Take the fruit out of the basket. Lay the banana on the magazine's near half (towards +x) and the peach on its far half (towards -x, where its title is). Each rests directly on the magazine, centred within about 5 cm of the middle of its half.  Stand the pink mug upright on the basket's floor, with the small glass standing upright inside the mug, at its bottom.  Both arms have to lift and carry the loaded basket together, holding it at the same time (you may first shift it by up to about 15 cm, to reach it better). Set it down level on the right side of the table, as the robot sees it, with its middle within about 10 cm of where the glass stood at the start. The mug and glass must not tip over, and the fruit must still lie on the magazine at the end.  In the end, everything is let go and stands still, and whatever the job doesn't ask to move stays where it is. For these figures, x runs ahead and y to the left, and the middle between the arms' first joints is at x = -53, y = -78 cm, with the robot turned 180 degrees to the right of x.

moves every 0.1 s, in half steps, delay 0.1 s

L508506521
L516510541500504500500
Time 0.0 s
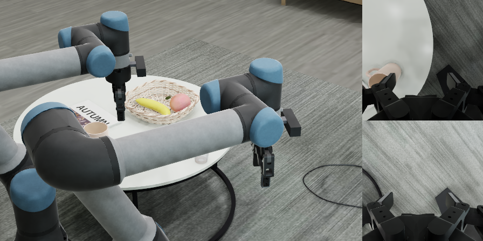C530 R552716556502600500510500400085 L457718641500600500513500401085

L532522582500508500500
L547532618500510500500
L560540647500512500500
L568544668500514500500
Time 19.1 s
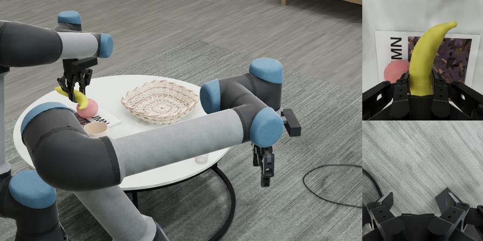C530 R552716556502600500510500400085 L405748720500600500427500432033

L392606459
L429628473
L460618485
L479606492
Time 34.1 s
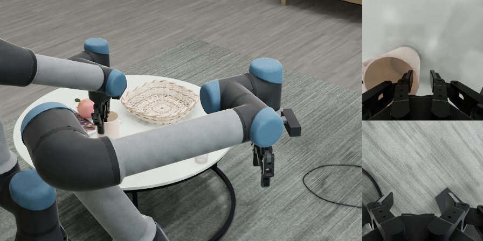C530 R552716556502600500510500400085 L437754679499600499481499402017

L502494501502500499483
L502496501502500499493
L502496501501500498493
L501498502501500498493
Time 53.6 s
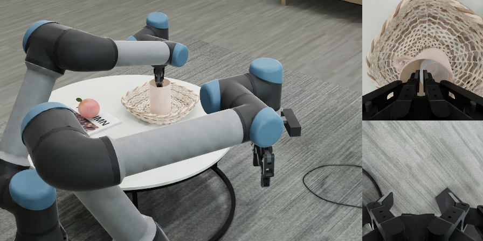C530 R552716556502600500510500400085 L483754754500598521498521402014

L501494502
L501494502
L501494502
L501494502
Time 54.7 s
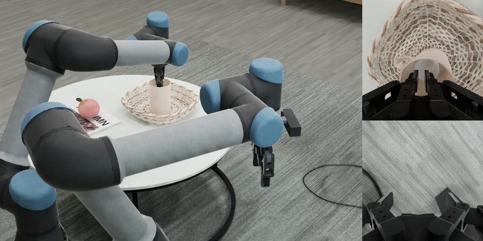C530 R552716556502600500510500400085 L483753754500598521498521402012

R487510548504494499460 L498460501
R475522599508488500460 L488428508496490495528
R464532642510482499490 L477402515491482490528
R454542678513478500465 L453420531481460478528
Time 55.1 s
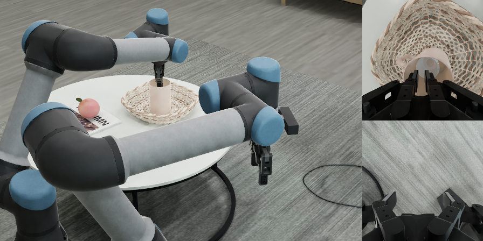C530 R550717563503600502513502401060 L482748755501598520500520402012

R449546703515474500480 L431446547470442467528
R445548716516472499495 L413478559460428457515
R441550726518472499495 L403508568455418453500
R440550728518470499500 L398528572452412449500
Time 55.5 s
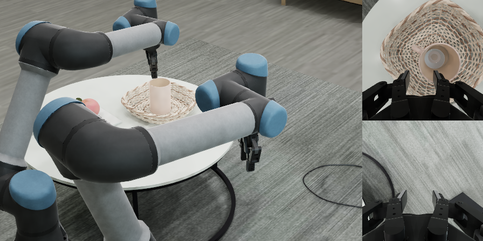C530 R545723587502600508523508403040 L474741760511599510525507403040

R438552731518470499500 L397540574449410448500
R438552731518470499500 L397558574449410448500
R438552731518470499500 L397572574451412448500
R438552731519470501500 L417578558461432459500
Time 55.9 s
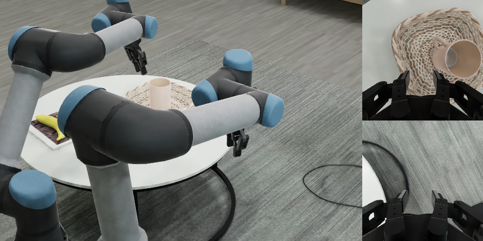C530 R538729614501599516535514407040 L462745769531595498557480420040

R438552731519470501500 L438582543471450471500
R438552731519470501500 L462564526480470483500
R438552731516470499500 L477548515489482491500
R438552731516470499500 L490532507494490495500
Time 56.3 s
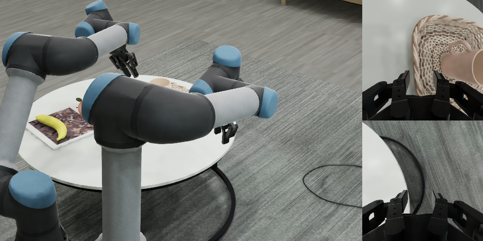C530 R531735641499597523546521414040 L455752774543590495568464436040

R438552731516470499500 L495522504497494497500
R438554731518470499500 L498520501
R438554729518470499500 L498518501
R438554729518470499500 L498516501
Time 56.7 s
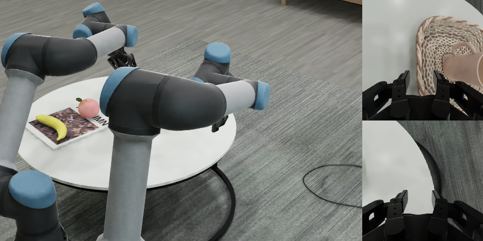C530 R524741668496595530556527422040 L454753774544590496569463437040

R438554729518470499500 L499512498
R438554729519470501500 L499508498
R436554729519470501500
R439554724517472501500
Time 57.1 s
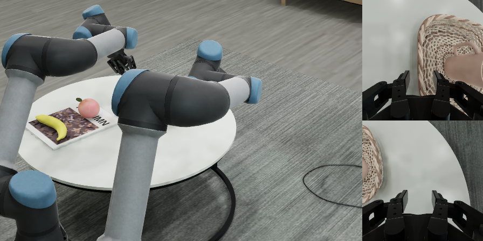C530 R518746692493593535564531430040 L454755774544589495569462438040

R439554720516472499500
R448546684515476500500
R455540651510480499500
R467530601508486500500
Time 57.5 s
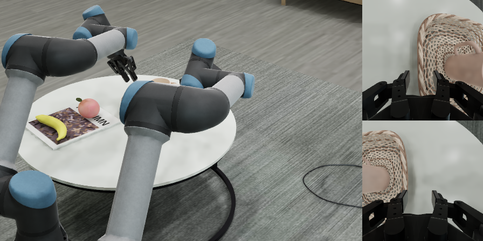C530 R511752720488590541572536441040 L454755774544589495569462438040

R479520563504492499500
R487514533
R492510515
R494508508 L501496502
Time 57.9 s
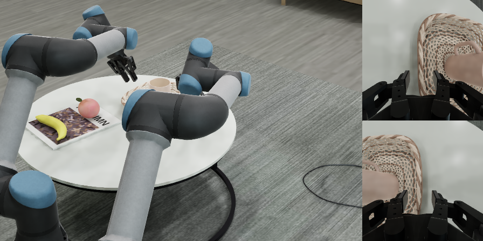C530 R509754728487590543574537444040 L454755774544590495569462438040

R495506504 L501496502
R496506501 L501496502
R498504501 L501496502
hold
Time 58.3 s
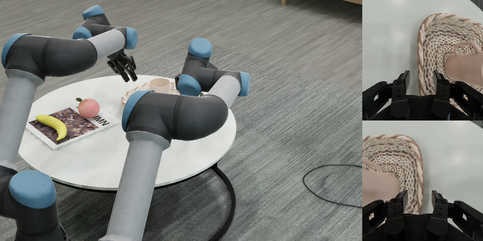C530 R509755728487590542574537444040 L454755774544590495569462438040

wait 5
R500508506 L508516498
R498520513 L516530497
R494536523 L524546495
R492550529 L530562495
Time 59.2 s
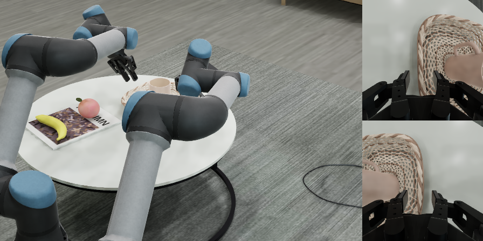C530 R509756729487590542574537444040 L455755775544589495569463438040

R490554530 L531568493
R490556530 L531570493
R491552528 L527566494
R493548525 L525562493
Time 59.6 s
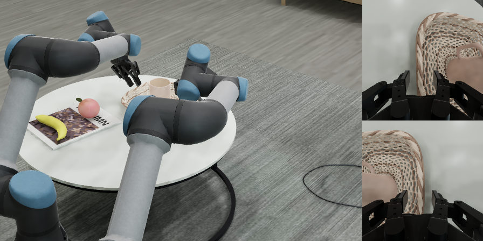C530 R508762732487590542574537444040 L458761774545589496569463438040

R495534518 L519548494
R496522514 L513536494
R498510509501500502480 L509524495496502501480
R498502507501500502480 L505516496496502501480
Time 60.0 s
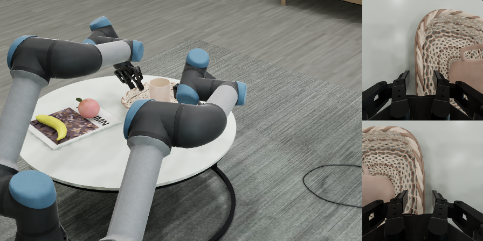C530 R507767734487590542574537444040 L460766774545589496569463438040

R499498504500500500474 L503512495496500501474
R499496502500500500474 L503508497498500501474
R501496502500500500478 L503506497498500501482
R500496500500500500489 L503504497500500500488
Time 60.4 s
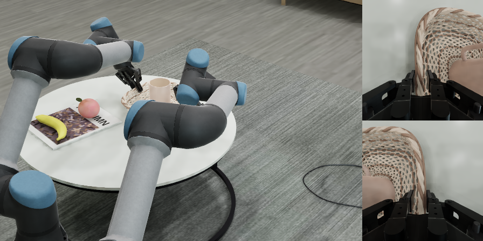C530 R507767735487590542574537444017 L461767774544590495569462438015

R500494500500500500484 L503502497500500500485
R500494500500500500486 L501502498500500500486
R498494501500500500489 L503502497498500501490
R498494501502500499491 L503500497498500501491
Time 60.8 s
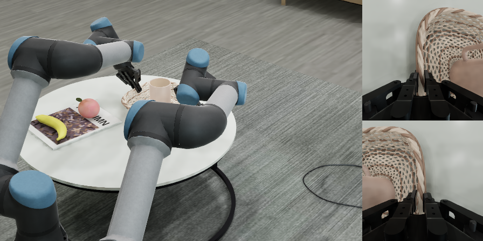C530 R507767734487590542574537444009 L460767774544590495569463438009

R498494501502500499491 L503500497498500501491
R499494502502500499491 L503502497498500501491
R498492501 L503502497
R498492501 L503502497
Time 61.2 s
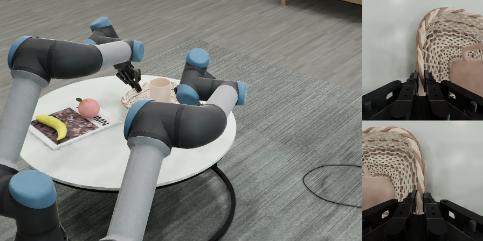C530 R507767734487590542574537444009 L460767774544590495569463438008

R498494501 L503502497
R498494501 L505502496
R498494501 L505502496
R498492501 L505502496
R498492501 L505502496
R498492501 L505502496
R498492501 L505502496
R498470501 L505478496
R498446499 L505454494
R504412478 L511422474
R509384460 L516394456
R518380428 L528390423
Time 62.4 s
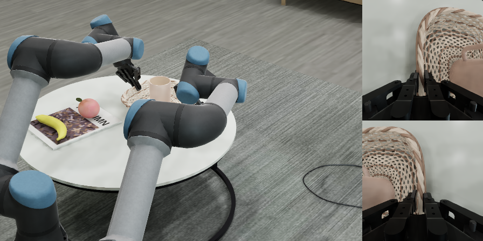C530 R507762733487590541574537444009 L460761773544590494569462438008

R527386400 L534396396
R534408375 L541420371
R538428360 L545440355
R541450348 L548460344
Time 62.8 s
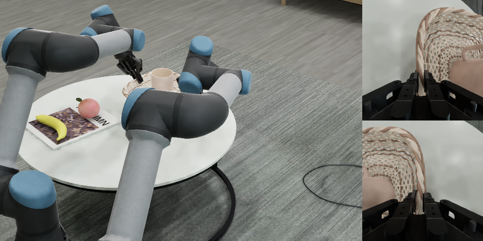C530 R511750721487590541574537444009 L464750761544590494569462438008

R541464342 L551474339
R543474340 L550484335
R542480338 L550490335
R542484338 L549494333
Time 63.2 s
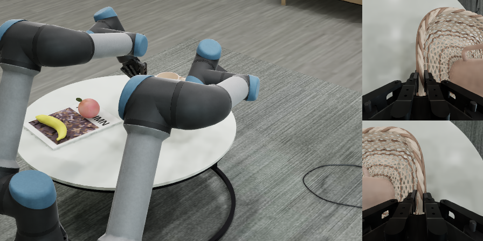C530 R516748703487590541574537444009 L469747742544590494569462438008

R540486338 L549496333
R541492340 L548500336
R539496343 L546506338
R539508349 L546518345
